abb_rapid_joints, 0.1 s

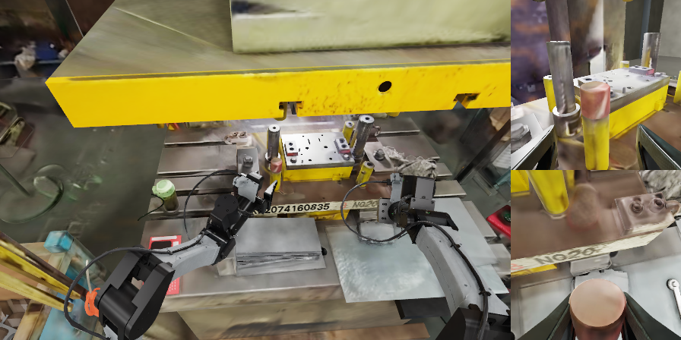R joints -13 82 65 -30 2 -4, 385 -410 190, 65 -20 -74, -21 -97 7, 37. L joints -37 117 72 50 0 1, 475 -49 246, 79 -60 8, -60 -80 -2, 64. Camera -47 9 870, 67 -4 -74, -7 -100 -1
T_ROB_R: MoveAbsJ [-13.2,81.7,64.6,-30.4,2.5,-3.8], vmax, fine, tool0;
T_ROB_R: g_MoveTo 36.7;
T_ROB_L: MoveAbsJ [-37.0,116.7,71.6,49.7,0.2,1.0], vmax, fine, tool0;
T_ROB_L: g_MoveTo 63.8;

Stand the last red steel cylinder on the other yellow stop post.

T_ROB_R: MoveAbsJ [-9.8,78.2,58.3,-2.4,0.9,-1.1], vmax, fine, tool0;
T_ROB_R: g_MoveTo 0.0;
T_ROB_L: MoveAbsJ [-37.2,114.6,71.2,49.0,0.1,1.0], vmax, fine, tool0;
